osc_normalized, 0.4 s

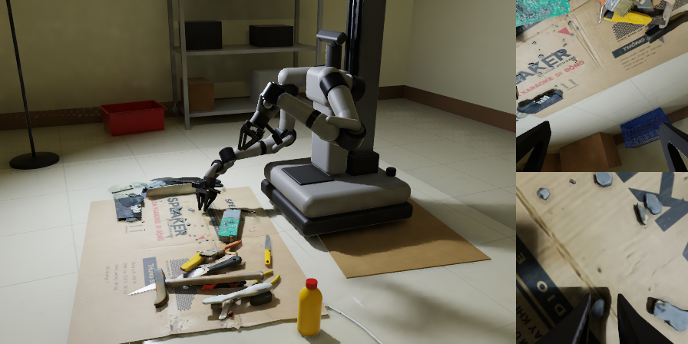R 491 -156 26, 37 34 -86, 71 -71 2, 22. L 408 147 377, 57 -2 -82, 44 85 29, 89. Camera 925 1694 879, -33 -88 -34, -94 35 0

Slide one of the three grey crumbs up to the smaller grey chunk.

[-0.011, 0.000, -0.035, 0.000, 0.000, 0.000, 0.51, 0.000, 0.000, 0.000, 0.000, 0.000, 0.000, -0.98]
